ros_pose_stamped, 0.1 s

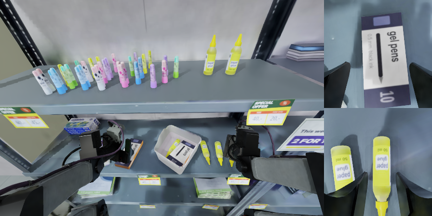R 305 -290 36, 79 -28 -54, -34 -94 0, 41. L 283 231 61, 84 -27 -48, -31 -95 1, 86. Camera -84 10 557, 82 7 -57, 6 -100 -3
right_pose: {position: {x: 0.3054, y: -0.2905, z: 0.0355}, orientation: {x: 0.865, y: -0.151, z: 0.471, w: 0.082}}
right_gripper: {position: 0.0413}
left_pose: {position: {x: 0.2828, y: 0.2308, z: 0.0610}, orientation: {x: 0.849, y: -0.130, z: 0.505, w: 0.083}}
left_gripper: {position: 0.0861}

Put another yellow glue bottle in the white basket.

right_pose: {position: {x: 0.3053, y: -0.2905, z: 0.0217}, orientation: {x: 0.876, y: -0.151, z: 0.451, w: 0.083}}
right_gripper: {position: 0.0415}
left_pose: {position: {x: 0.2827, y: 0.2308, z: 0.0609}, orientation: {x: 0.849, y: -0.130, z: 0.505, w: 0.083}}
left_gripper: {position: 0.0870}
